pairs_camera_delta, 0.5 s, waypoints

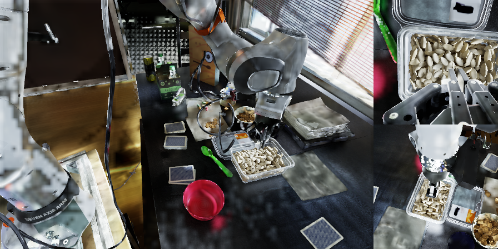R 237 64 644, 2 76 65, 95 -22 23, 8. Camera 579, -3 -76 -65

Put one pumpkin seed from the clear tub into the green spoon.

position x=-130 y=-20 z=+39 rotation rx=-0.3 ry=-8.3 rz=-7.7 grip=+1
